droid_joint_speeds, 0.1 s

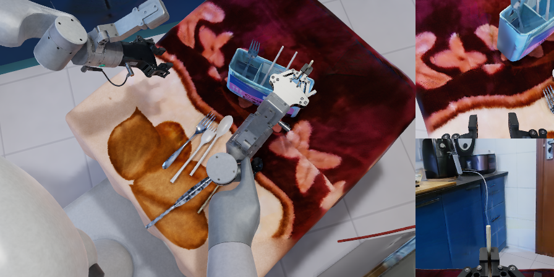R joints 40 17 -79 -67 43 -31 -45, 604 -4 236, 97 20 14, 21 -98 -5, 3. L joints -26 70 59 -125 -87 24 42, 409 224 170, 66 -13 -74, -20 -98 0, 32. Camera 218 -186 1020, 18 23 -96, 79 -61 0

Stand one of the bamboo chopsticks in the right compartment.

[-0.21, -0.25, 0.18, 0.52, -0.07, -0.19, 0.27, 1.00, 0.00, 0.00, 0.00, 0.00, 0.00, 0.00, 0.00, 0.53]
